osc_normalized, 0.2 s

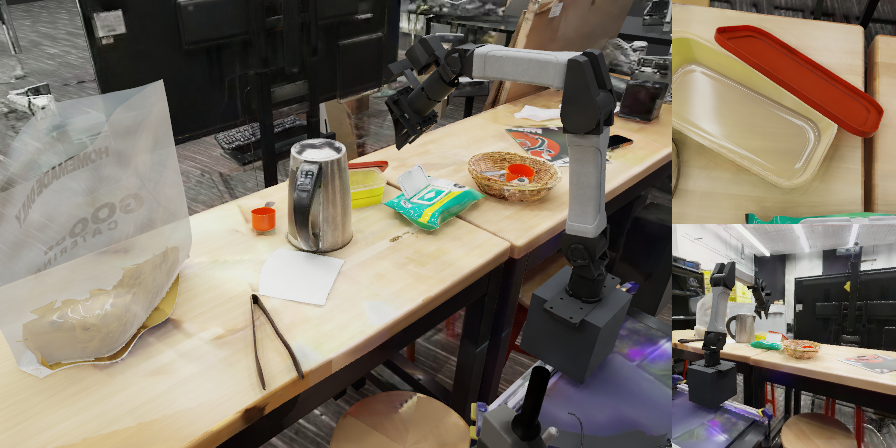R 452 34 192, 66 4 -75, 9 -100 3, 42. Camera -287 938 679, 63 -58 -52, -68 -73 0

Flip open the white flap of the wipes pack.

[0.000, 0.001, 0.005, -0.001, -0.004, 0.001, -0.14]
